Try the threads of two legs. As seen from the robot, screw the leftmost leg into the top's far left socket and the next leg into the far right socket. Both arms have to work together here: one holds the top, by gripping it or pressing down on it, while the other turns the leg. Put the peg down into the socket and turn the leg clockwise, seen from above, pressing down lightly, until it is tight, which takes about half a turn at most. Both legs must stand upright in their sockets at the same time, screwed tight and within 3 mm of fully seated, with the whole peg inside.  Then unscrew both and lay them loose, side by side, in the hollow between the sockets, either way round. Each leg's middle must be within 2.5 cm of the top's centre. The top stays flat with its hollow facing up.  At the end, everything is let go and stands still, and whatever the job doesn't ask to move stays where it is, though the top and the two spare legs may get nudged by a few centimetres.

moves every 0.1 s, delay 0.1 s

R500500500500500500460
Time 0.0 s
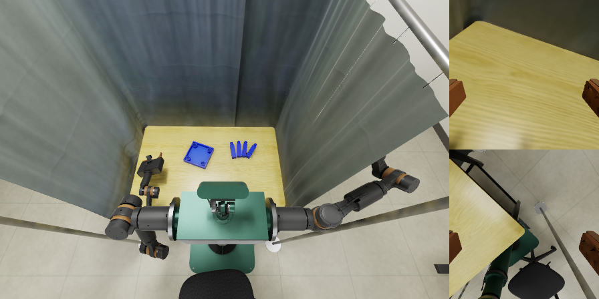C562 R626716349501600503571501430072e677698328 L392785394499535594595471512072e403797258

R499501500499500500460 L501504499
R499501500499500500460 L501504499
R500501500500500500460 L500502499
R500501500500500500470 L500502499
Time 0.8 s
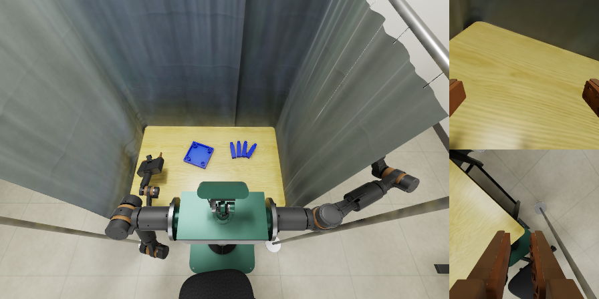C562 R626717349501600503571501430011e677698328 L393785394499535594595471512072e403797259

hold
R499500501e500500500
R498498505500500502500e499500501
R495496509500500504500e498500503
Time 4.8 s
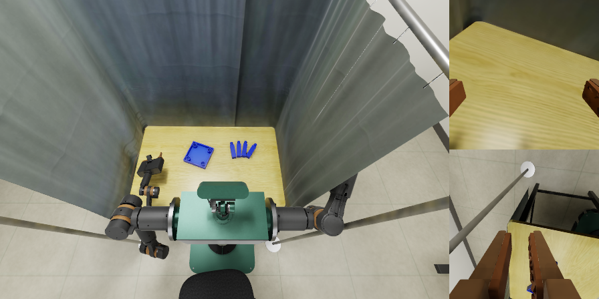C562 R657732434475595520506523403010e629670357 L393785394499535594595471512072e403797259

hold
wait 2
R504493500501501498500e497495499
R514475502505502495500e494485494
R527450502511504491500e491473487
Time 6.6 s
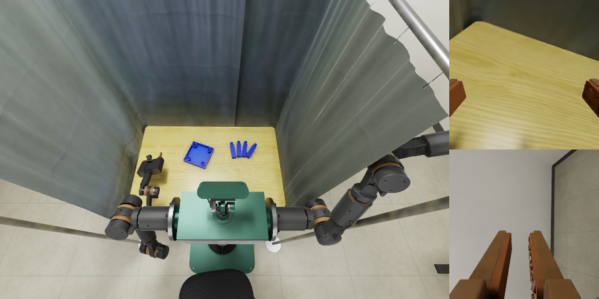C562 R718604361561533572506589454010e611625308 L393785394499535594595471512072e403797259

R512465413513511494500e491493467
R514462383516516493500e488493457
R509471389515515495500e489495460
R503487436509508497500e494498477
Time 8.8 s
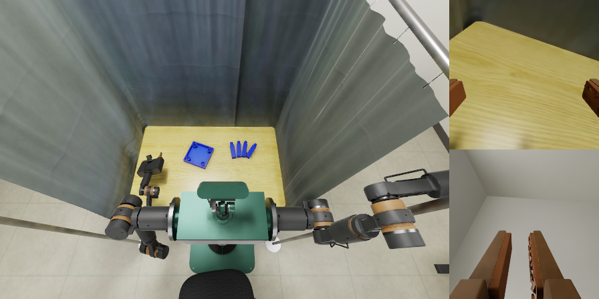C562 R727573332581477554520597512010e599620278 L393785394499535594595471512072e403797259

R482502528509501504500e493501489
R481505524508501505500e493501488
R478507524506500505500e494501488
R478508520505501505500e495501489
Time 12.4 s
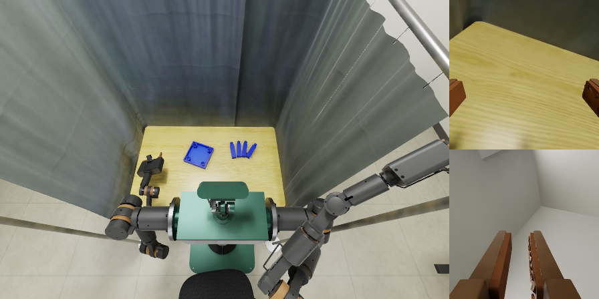C562 R614574297569434528562575523010e537675230 L393785394499535594595471512072e403797259

R404497457509516480500e474553511
R441502476506510488500e485532509
R479501490502504495500e494512504
R497500499
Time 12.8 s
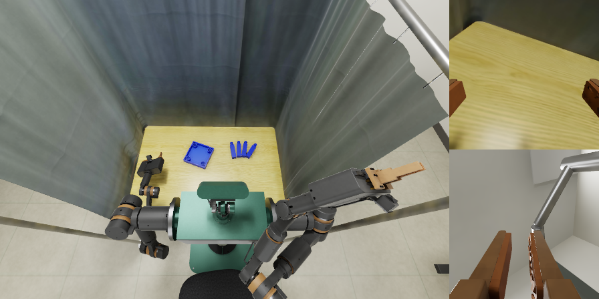C562 R580572282553416507583554515010e527695233 L393785394499535594595471512072e403797259

hold
hold
hold
R499501508499499500500e500498501
R497502531494497500500e502491500
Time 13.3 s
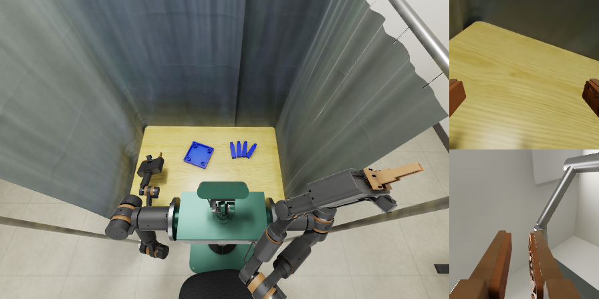C562 R579572282553415507583553515010e527694233 L393785394499535594595471512072e403797259

R494505562487493500500e505481498
R490513589481489499500e508472498
R486525609477487500500e511464500
R482542624473485502500e513456504
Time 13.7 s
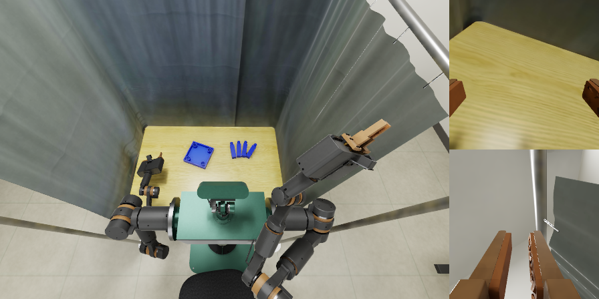C562 R576576311550419531582556513010e529686233 L393785394499535594595471512072e403797259

R476562630469483503500e515451509
R471582627467482504500e517449515
R465600618465481506500e518447522
R462613600465482509500e520447528
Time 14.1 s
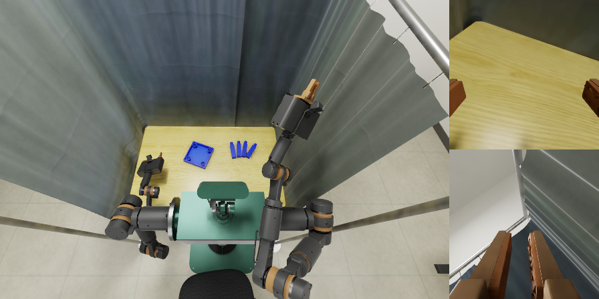C562 R564605365539447575576564506010e536665238 L393785394499535594595471512072e403797259

R459623582465482511500e521449535
R458625561466484511500e521453540
R460617538469487511500e520460542
R461606521472488512500e518467542
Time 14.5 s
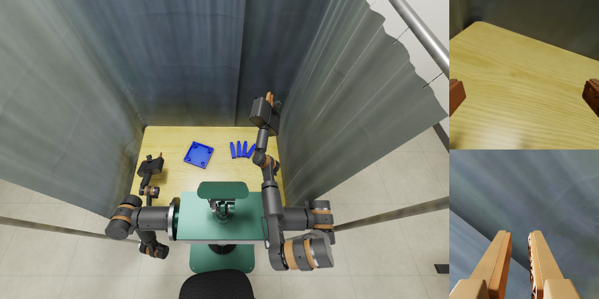C562 R547657397520497598566574488010e544645252 L393785394499535594595471512072e403797259

R465590508475490511500e517474539
R472571500480493509500e514481534
R479550497486495506500e510488526
R488529497491497504500e506493516
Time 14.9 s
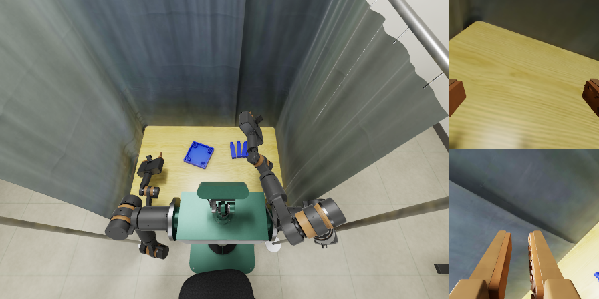C562 R533693401505533594557577471010e551634267 L393785394499535594595471512072e403797259

R496511499497500502500e502497506
hold
hold
hold
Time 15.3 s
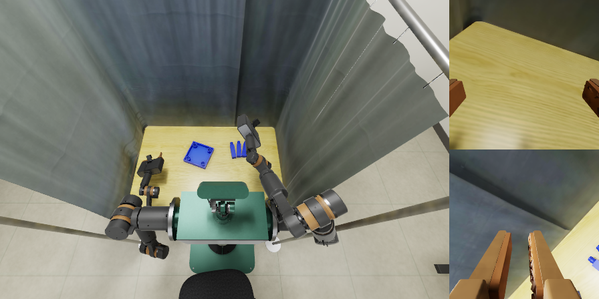C562 R531698401503538592555577467010e552633271 L393785394499535594595471512072e404797259

hold
L524502509498503491470
L548503518496507483470
L554500521494508482479
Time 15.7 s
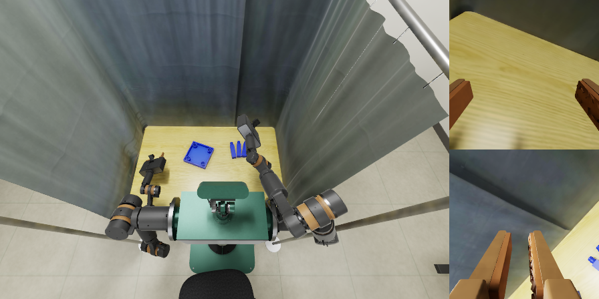C562 R531698401503538592555577467010e552633271 L399786396506538592592463510058e405797263

L554497520493507483490
L555496518493507485500
L556496516492507486500
L556495514490507488500
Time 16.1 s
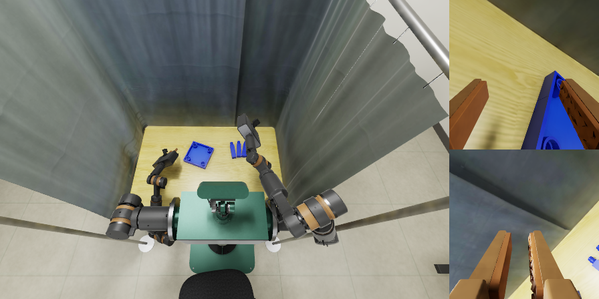C562 R531698400503538592555577467010e552633271 L424787403526545586581442506043e412799279

L556494514489507490500
L557494513489507492500
L556495511488506495500
L557496510486506500500
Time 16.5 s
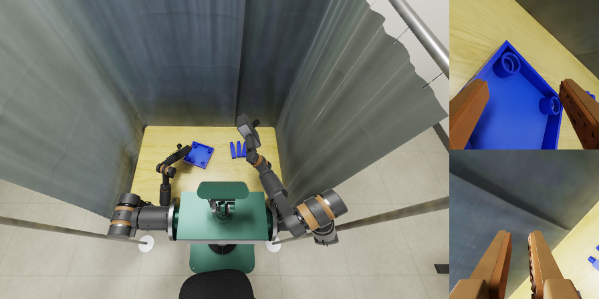C562 R531698400503538592555577467010e552633271 L448786408541555573573432510043e423796297

L558496510486506503500
L557496510487505508500
L556497508488504512500
L558496507492503517500
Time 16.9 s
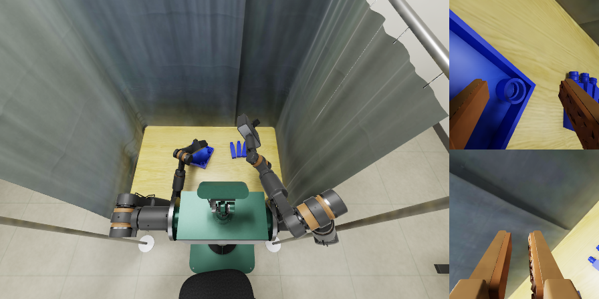C562 R531698400503538592555577467010e552633271 L473787412540573555580442519043e438787315

L557497505495501521500
L558498502501500524500
L558498501507500525500
L552500498513501524500
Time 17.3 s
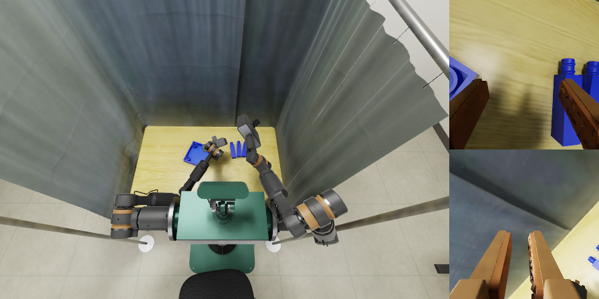C562 R531698400503538592555577467010e552633271 L497787414513584552594473521043e451774325

L547499496517502522500
L535502494515502517500
L525502495514503513500
L514511497509502507500
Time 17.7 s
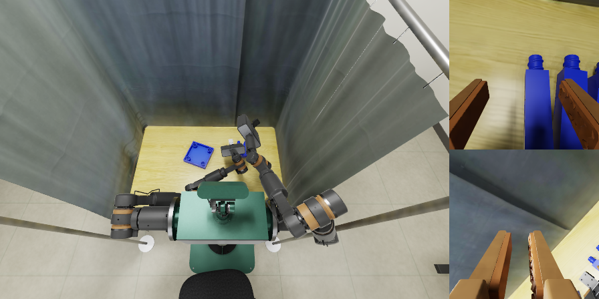C562 R531698400503538592555577467010e552633271 L514787412491571570599497516043e459767326

L506523498503500502500e505506485
L502514499e505504486
L500507497
hold
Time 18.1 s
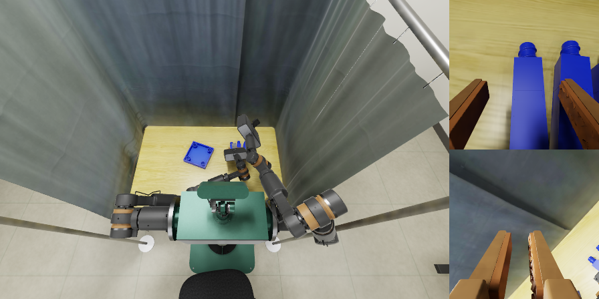C562 R531698400503538592555577467010e552633271 L517793411489566574599500515043e461768322

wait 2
L499504506
L499508511502501501500
L499510507
L499513502e503503491
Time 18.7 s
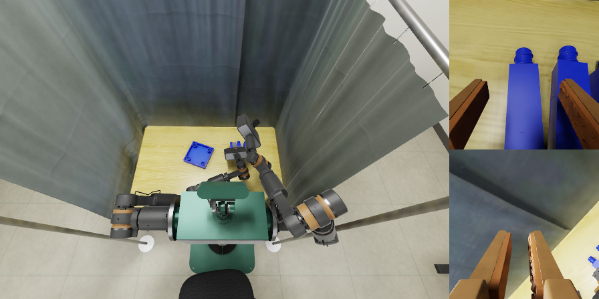C562 R531698400503538592555577467010e552633271 L518795414489565575599500514043e461768322

L500508500e504501491
L500504498
hold
hold
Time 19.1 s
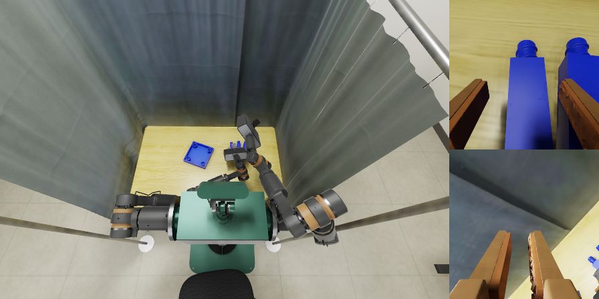C562 R531698400503538592555577467010e552633271 L517798414489565575599501514043e461769321

L500505500
L499511500
L499511497
L500510494
L501510492e504504486
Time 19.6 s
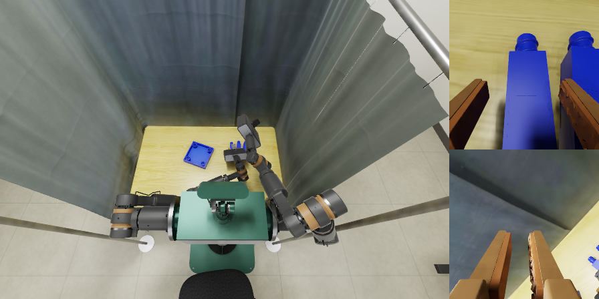C562 R531698400503538592555577467010e552633271 L517801414489565576599500514043e460770320

L501511490e505505484
L501512490
L501508493
L500504496500500500495
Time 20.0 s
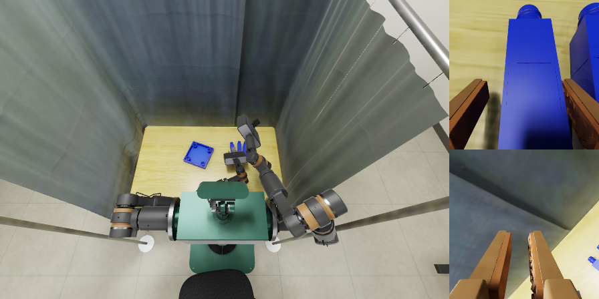C562 R531698400503538592555577467010e552633271 L517805410489565576599501514043e461772316

L500501499500500500495
L500500500500500499491
L500500500500500499491
L500500500500500500491
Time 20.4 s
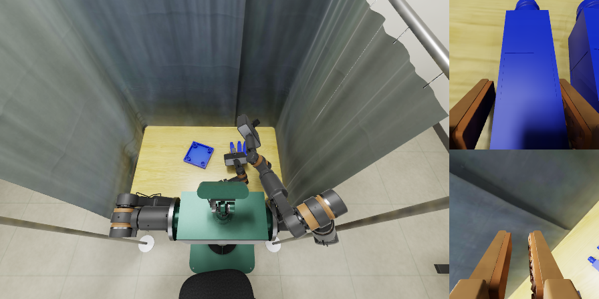C562 R531698400503538592555577467010e552633271 L518805410489565576599500514034e461772315

L500500500500500500491
L500500500500500500491
L500500500500500500495
L500500500500500500495
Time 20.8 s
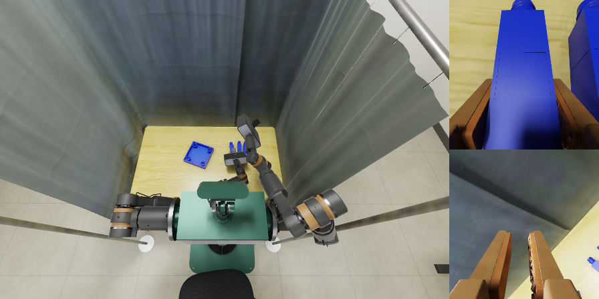C562 R531698400503538592555577467010e552633271 L518805410489565576599500514029e461772315

L500500500500500500495
L500500500500500500505
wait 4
L494486499
L489472499
L485474503499501500500
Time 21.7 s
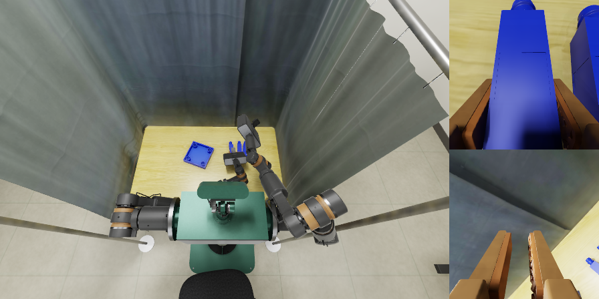C562 R531698400503538592555577467010e552633271 L516802409489565576599500514029e460773314

L482477508498502500500e498503496
L472489523497506499500e491507502
L465500534494509498500
L458502539490508497500
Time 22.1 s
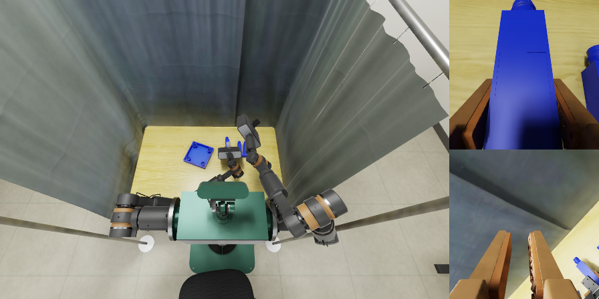C562 R531698400503538592555577467010e552633271 L506795416496569573600500506029e458774315

L459499539488506495500
L459493538484503490500
L460490536480501487500
L467485528479497484500
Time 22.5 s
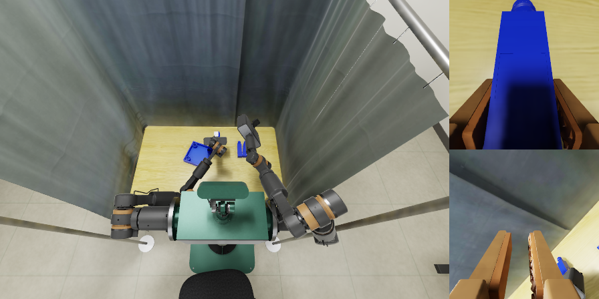C562 R531698400503538592555577467010e552633271 L489795431510583554599489498029e452770329

L471483521478493483500
L475483515478489484500
L476482512479486485500
L476485509481482485500
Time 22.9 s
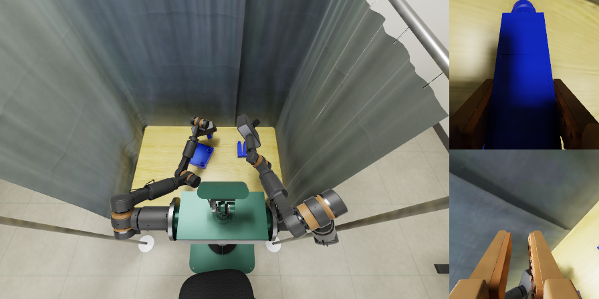C562 R531698400503538592555577467010e552633271 L477791438528593526593467518029e446754348

L477485508483480486500
L478487507485479487500
L480489505485478486500
L484491502485478484500
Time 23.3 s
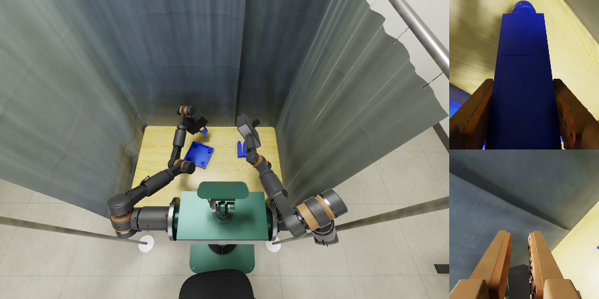C562 R531698400503538592555577467010e552633271 L468786440543590512573458555029e439744357

L486491500486479484500
L486490495485482482500
L486487492484484481500
L479483481478489487500
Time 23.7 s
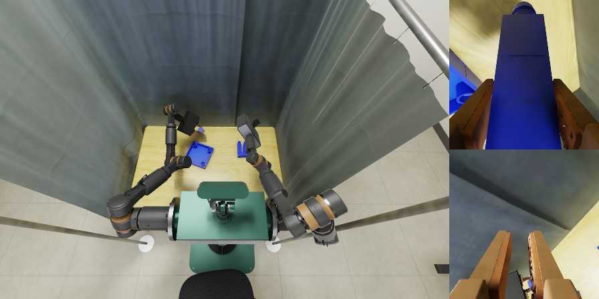C562 R531698400503538592555577467010e552633271 L462782438562578507541460582029e434742360

L473479471474496493500
L474482472479501503500
L477487475483504510500e480486511
L489499483489503507500e486498505
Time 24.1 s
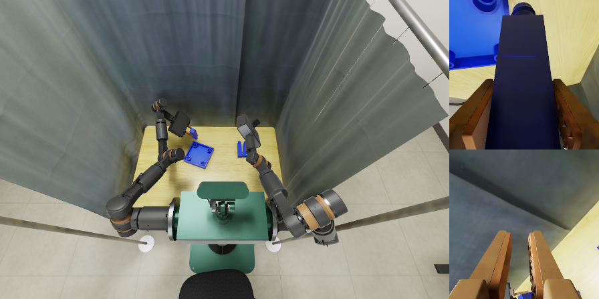C562 R531698400503538592555577467010e552633271 L452775427566574485534489593029e426737364

L496512490494502505500
L499509494497501503500
L500502499
hold
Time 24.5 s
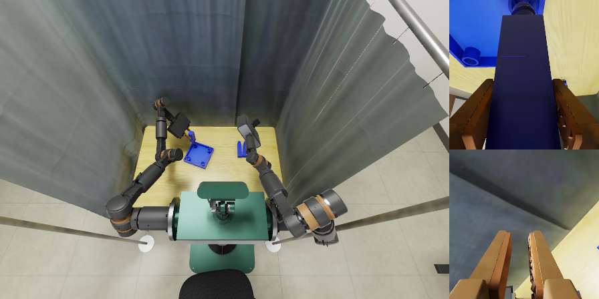C562 R531698400503538592555577467010e552633271 L449777423560576476537500593029e424736365

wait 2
L503504498501500501500
L507507496502499503500
L506509496
L503510498
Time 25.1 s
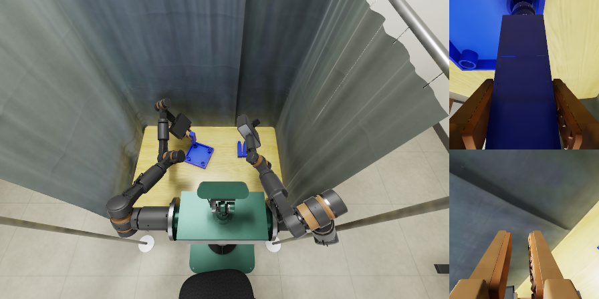C562 R531698400503538592555577467010e552633271 L451778422558578478536499593029e426738364

L501506499
hold
hold
hold
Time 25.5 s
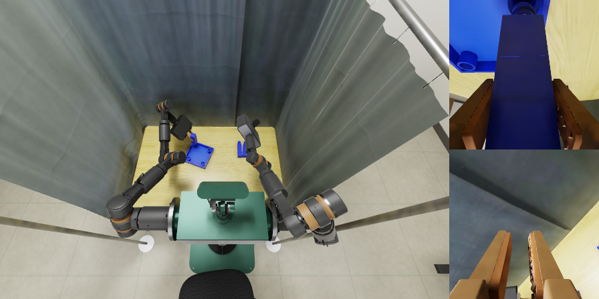C562 R531698400503538592555577467010e552633271 L452780421558578478536500593029e427740363

L499502501
L498505501501500499500
L499506501
L500506500
L500508500
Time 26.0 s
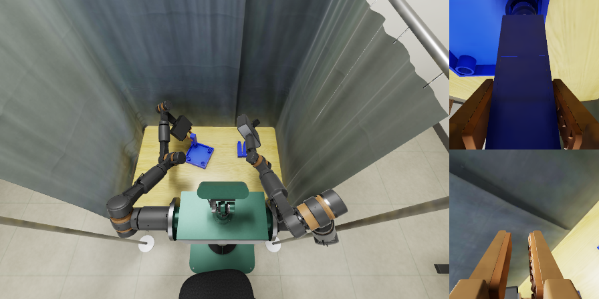C562 R531698400503538592555577467010e552633271 L451782422559578479536498593029e427741363

L500510500
L499510500
L499510500e493508499
L499506500e494506499
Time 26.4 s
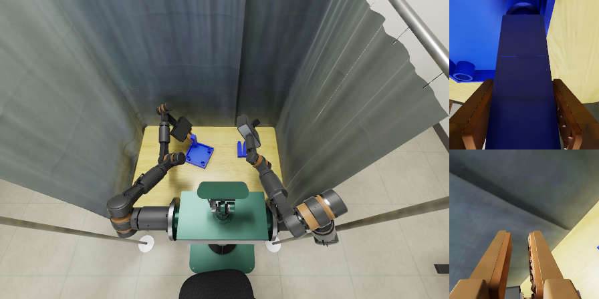C562 R531698400503538592555577467010e552633271 L451786422559578479536498593029e426742363

L499503499
hold
hold
L500500501500500500525
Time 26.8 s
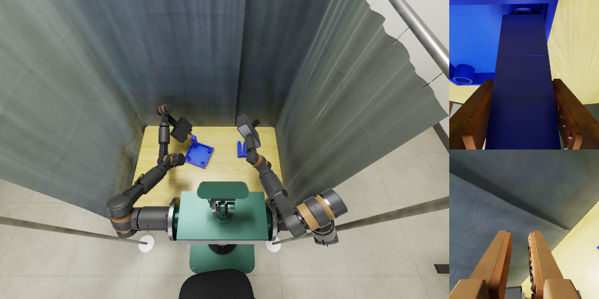C562 R531698400503538592555577467010e552633271 L451787422559578478537498593029e425744362

L500500501500500500525
L500499500500500500517
L500499500500500500506
L498483501
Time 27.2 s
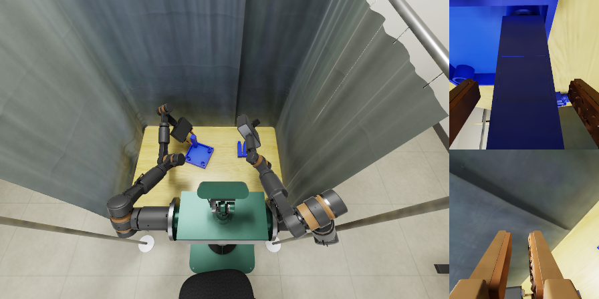C562 R531698400503538592555577467010e552633271 L451787422559578479536498593054e425743363

L496466501
L501461506504500502500
L506462510509500504500
L522474514518499509495e523505491
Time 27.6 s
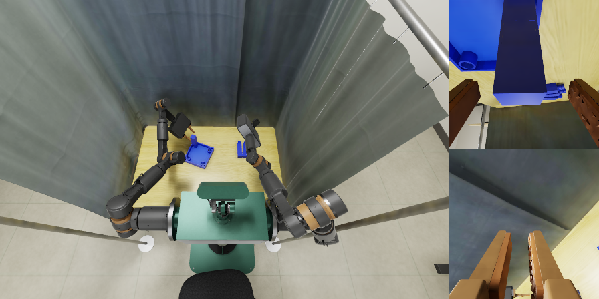C562 R531698400503538592555577467010e552633271 L450775423557580482536495593054e427740363

L536486519525498513495e534518481
L545502515527501514491
L547513511526502515492
L550520506525505515500
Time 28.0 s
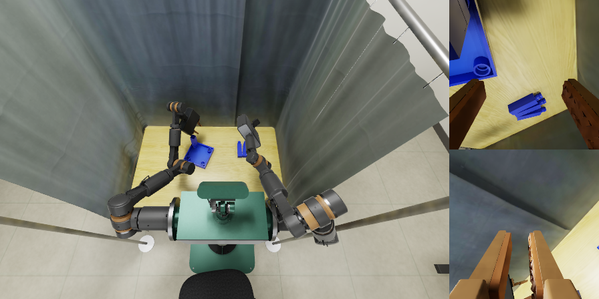C562 R531698400503538592555577467010e552633271 L465769432539591516538468587045e440746355

L551526500522508516500
L549527495519512517500
L546524493517516519500
L546519490516518519500
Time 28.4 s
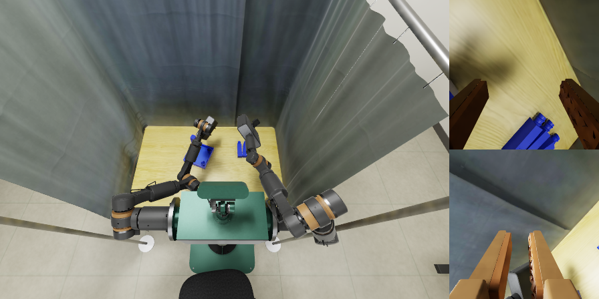C562 R531698400503538592555577467010e552633271 L486778433521588543560454566043e451758342

L544518486515518519500
L542514482514518520500
L541512477513519520500
L541508472513518520500
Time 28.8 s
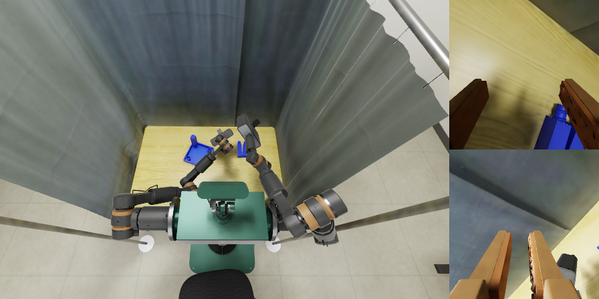C562 R531698400503538592555577467010e552633271 L505785427509581558587465535043e453764335

L542506467514518521500
L535503469512514518500
L529500471511510514500e516504475
L524500474510508512500e517505471
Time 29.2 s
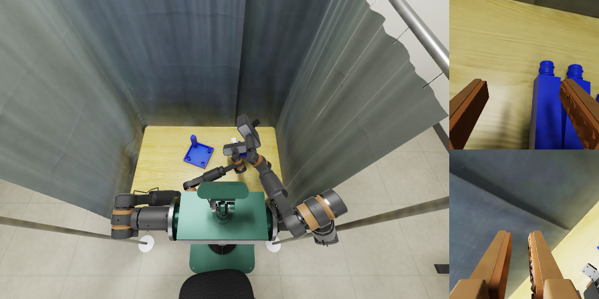C562 R531698400503538592555577467010e552633271 L521786414502569572599488509043e457767329

L522504474507507510500
L513513484504504506500
L505523494502502503500e503508482
L501515498e504506484
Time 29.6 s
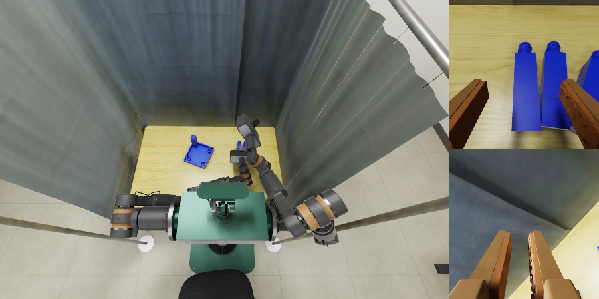C562 R531698400503538592555577467010e552633271 L529789406501562579600499500043e461768321

L500507497
L500500500
hold
hold
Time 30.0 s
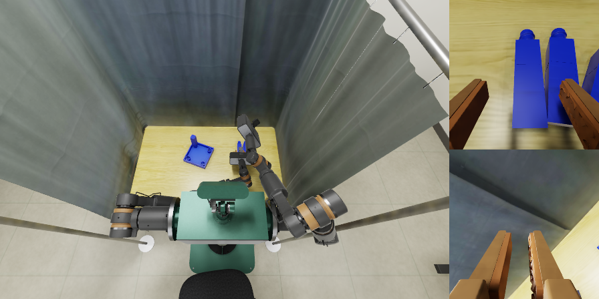C562 R531698400503538592555577467010e552633271 L529793405500562578600501499043e462770317

L499508488499500500515
L498516475498499500515
L499520477498500500507e502512471
L499522484e503510470
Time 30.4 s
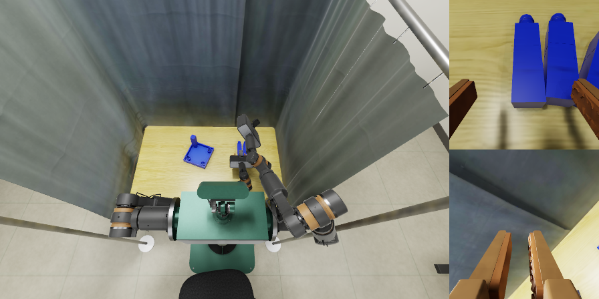C562 R531698400503538592555577467010e552633271 L529796400500563578600501499058e461772314

L498524491
L500522497
L500512508e505497493
L499503515e509493496
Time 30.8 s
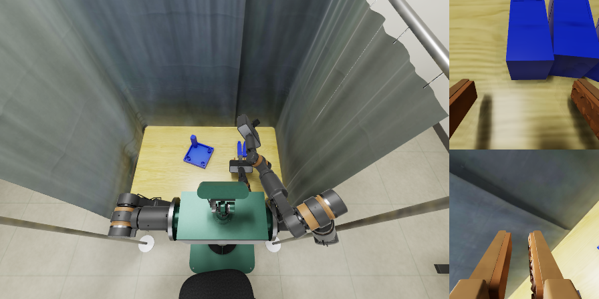C562 R531698400503538592555577467010e552633271 L528804397500564577600501499058e461775307

L497501512
L495500511
L489500506
L484500502
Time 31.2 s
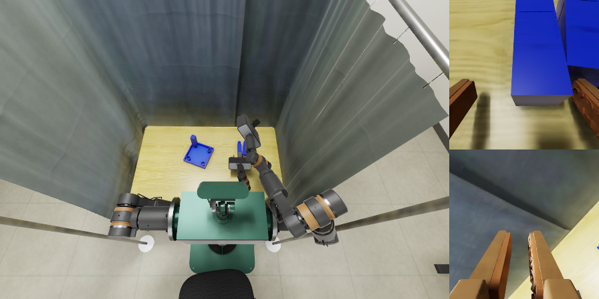C562 R531698400503538592555577467010e552633271 L527804402500564577600500499058e463774307

L492501507500499500495e501501493
L500501513500499500495e507493501
Re502499500 L501501507499500500491e500498508
L502499508500500500491
